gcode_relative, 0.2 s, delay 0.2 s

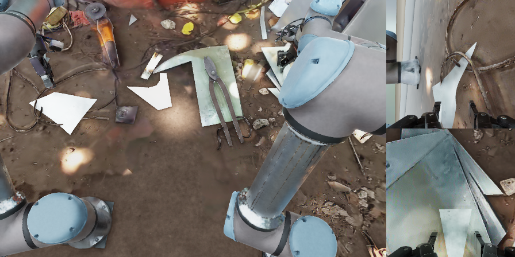R 608 -335 34, -1 0 -100, -5 100 0, 53. L 449 533 48, -77 -43 -47, 41 23 -88, 41. Camera -20 -18 897, 38 3 -93, 9 -100 1

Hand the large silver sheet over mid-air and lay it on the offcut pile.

T1 G91 G1 X-13.7 Y16.0 Z31.0 A0.1 B0.1 C0.0 S53.9
T2 G91 G1 X-5.6 Y-3.3 Z0.3 A0.0 B0.0 C0.0 S39.9
